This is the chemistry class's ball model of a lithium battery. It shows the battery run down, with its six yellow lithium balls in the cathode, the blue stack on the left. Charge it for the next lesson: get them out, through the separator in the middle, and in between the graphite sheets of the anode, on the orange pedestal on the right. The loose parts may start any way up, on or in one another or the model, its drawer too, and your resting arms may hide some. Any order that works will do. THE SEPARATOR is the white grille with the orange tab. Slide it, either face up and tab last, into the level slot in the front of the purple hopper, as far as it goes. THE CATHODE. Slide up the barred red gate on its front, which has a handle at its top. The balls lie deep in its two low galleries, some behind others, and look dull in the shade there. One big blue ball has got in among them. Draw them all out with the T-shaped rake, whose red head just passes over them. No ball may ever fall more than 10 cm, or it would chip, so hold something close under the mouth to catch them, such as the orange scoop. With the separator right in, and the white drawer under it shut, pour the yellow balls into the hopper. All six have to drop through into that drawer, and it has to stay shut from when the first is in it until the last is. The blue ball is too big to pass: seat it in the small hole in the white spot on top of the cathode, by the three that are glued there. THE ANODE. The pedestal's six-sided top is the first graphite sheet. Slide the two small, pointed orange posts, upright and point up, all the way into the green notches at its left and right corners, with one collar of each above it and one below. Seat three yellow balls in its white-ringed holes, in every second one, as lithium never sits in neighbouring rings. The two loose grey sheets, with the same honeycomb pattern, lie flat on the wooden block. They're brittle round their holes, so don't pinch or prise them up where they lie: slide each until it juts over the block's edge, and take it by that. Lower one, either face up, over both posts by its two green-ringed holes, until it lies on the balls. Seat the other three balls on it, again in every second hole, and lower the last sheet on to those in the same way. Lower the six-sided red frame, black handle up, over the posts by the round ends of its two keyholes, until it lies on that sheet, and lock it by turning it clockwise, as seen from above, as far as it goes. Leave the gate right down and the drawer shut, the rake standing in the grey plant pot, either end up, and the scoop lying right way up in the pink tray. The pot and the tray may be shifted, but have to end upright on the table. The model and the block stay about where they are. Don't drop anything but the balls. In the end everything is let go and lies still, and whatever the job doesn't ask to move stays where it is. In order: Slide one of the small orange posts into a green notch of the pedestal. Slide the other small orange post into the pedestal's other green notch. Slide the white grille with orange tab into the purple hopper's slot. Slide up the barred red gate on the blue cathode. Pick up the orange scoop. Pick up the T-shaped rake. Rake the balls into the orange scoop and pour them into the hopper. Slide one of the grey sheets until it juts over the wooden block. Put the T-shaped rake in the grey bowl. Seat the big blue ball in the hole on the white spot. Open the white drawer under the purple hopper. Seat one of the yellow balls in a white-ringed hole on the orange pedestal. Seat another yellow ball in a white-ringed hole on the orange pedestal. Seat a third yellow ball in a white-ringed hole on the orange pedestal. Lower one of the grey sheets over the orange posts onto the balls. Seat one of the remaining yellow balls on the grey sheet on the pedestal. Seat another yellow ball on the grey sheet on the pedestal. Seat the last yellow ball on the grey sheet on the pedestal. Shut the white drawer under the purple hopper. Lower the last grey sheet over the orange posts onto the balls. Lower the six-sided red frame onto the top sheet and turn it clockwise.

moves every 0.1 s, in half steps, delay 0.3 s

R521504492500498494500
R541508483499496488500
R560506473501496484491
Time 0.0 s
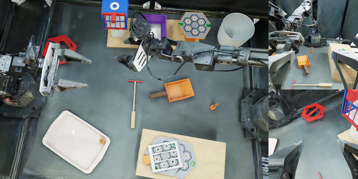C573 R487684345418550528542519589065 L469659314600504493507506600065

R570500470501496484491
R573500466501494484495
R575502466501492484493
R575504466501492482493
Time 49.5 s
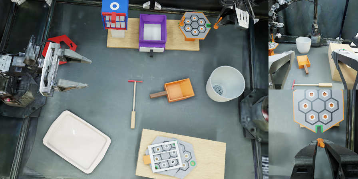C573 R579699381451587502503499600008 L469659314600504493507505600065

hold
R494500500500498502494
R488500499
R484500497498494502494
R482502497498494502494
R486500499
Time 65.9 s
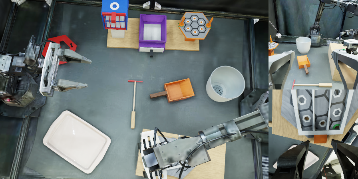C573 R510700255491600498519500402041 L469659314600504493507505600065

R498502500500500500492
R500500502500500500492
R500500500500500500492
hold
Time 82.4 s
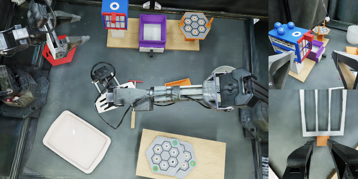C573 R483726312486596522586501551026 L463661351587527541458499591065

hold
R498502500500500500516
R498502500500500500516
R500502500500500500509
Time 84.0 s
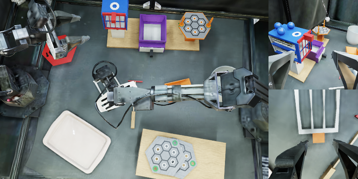C573 R486724312490597522587497550045 L463660351587527541458499591065

R489470489500498506500
R495480490
R496488494
R494490500
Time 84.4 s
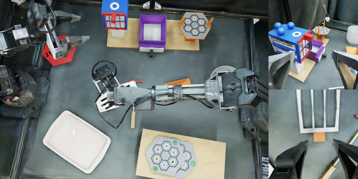C573 R485722312489597522587499550045 L463660351587527541458499591065

R496494502
R496496502
R496496502
hold
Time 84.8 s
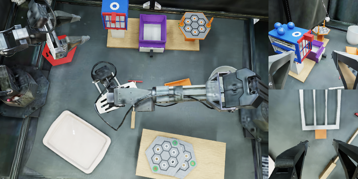C573 R485721310488597522586499551045 L463660351587527541458499591065

hold
R502504504
R502504502
hold
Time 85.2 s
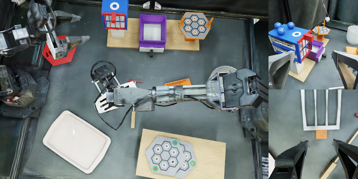C573 R484720310487597522586500551045 L463660351587527541458499591065

hold
R502504502
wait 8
R502514506
R503520508
R505524508500498500500
R505526510
R503524508
R503522508
R504522506
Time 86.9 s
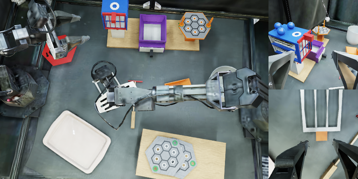C573 R484722311486597522586501551045 L463660351587527541458499591065

R504524506
R505530508
R504532506
R506530505
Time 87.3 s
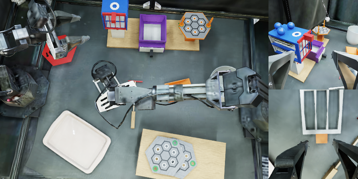C573 R484723312485596522586502551045 L463660351587527541458499591065

R506522501
R506520503
R506520501
R506520501
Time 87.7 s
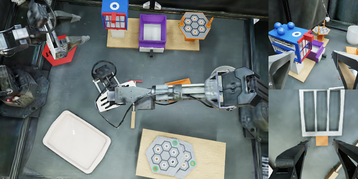C573 R483725313485596522586502551045 L463660351587527541458499591065

R506520501
R504514502500498496471
R502506502500500498471
R502504500500500498482
R502500498500500500492
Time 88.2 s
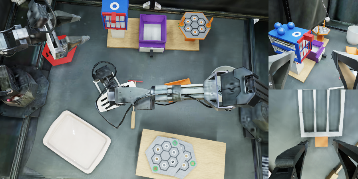C573 R484727313486597522586501552040 L463660351587527541458499591065

R500502500500500500492
R502502500500502500492
hold
R502504498
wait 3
R502482500
R500462500
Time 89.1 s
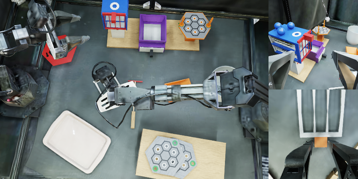C573 R484727313486597522586500552025 L463660351587527541458499591065

R510442505500504500490
R513420513498508504490
R530424522499518506490
R549440536499530506490
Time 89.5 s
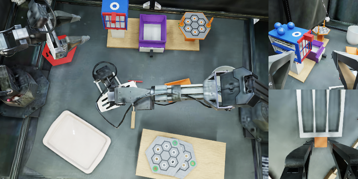C573 R486726313490597523586497551025 L463660351587527541458499591065

R545458532500526506490
R547460538500526506490
R555464536500528506490
R545466530500524506490
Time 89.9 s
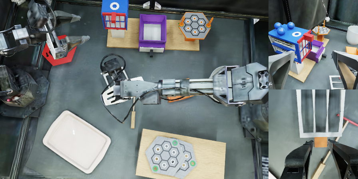C573 R494719318493597523592498538025 L463660351587527541458499591065

R549466536500526506490
R555466536500530504490
R547470530500526504490
R545470532500524504490
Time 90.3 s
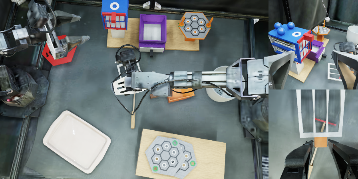C573 R504717323496597524597498523025 L463660351587527541458499591065

R544472528500522504490
R540474527500520504490
R526476520500516506490
R516484519500510504490
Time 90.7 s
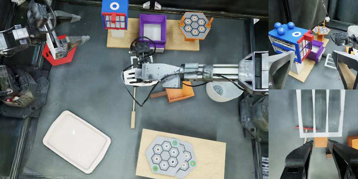C573 R512715328500597524600498509025 L463660351587527541458499591065

R510488521500506504490
R506488524500506504490
R503490518
R499490514
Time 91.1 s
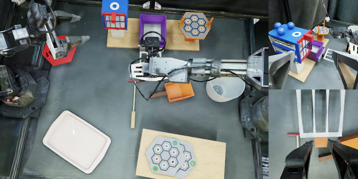C573 R518714331502597524600498500025 L463660351587527541458499591065

R497490514
R495492516
R496496518
R495498514
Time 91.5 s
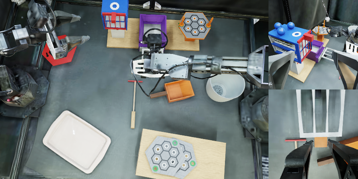C573 R519714334502597524600498497025 L463660351587527541458499591065

R495496508
R496498504
R494496502
R494496500
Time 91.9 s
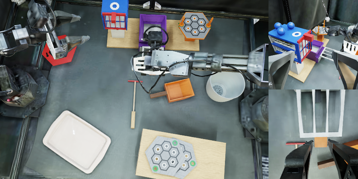C573 R519714337502597524600499496026 L463660351587527541458499591065

R496496500
R496494502
R496496502
R496496502
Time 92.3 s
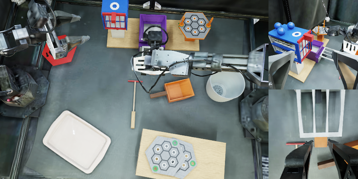C573 R519714337501597524600499497026 L463660351587527541458499591065

R498496502
hold
hold
hold
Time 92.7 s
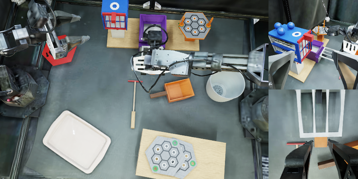C573 R519714337501597524600500497026 L463660351587527541458499591065

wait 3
R500504504
R499506508
R499508512
R501514516
R501510510
R500508506
R498506500
R500506500
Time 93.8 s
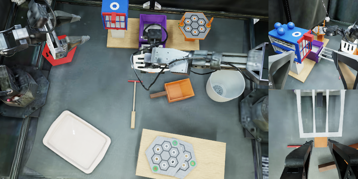C573 R519715340501597524600500497026 L463660351587527541458499591065

R500504500
hold
hold
hold
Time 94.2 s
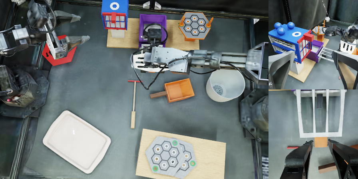C573 R518715340501597524600500497026 L463660351587527541458499591065

R500502504
R501502508
R501502512
R503502514
R501502514
R503500516
R503502516
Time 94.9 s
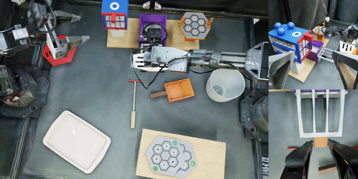C573 R518715341501597524600500498026 L463660351587527541458499591065

R501502516
R503502512
R503500510
R501500510
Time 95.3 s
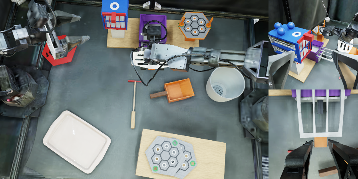C573 R518715343501597524600500498026 L463660351587527541458499591065

R503502508
R501500510
R501500510
R501500510
R500500506
hold
R500498494
